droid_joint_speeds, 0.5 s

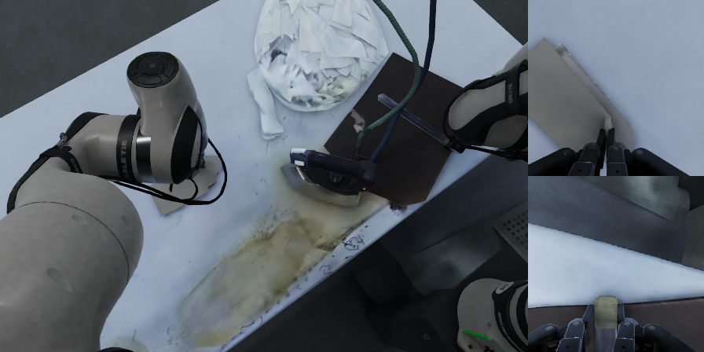R joints -11 10 -18 -160 15 169 120, 316 -505 16, 0 0 -100, -27 96 0, 27. L joints -8 43 -21 -98 19 137 -83, 598 2 32, -1 -1 -100, 71 -71 0, 6. Camera 270 55 813, 27 -18 -95, -57 -82 0

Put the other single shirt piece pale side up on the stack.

[0.00, 0.00, 0.00, 0.00, 0.00, 0.00, 0.00, 1.00, -0.04, 0.07, 0.02, 0.09, 0.00, -0.02, -0.01, 1.00]
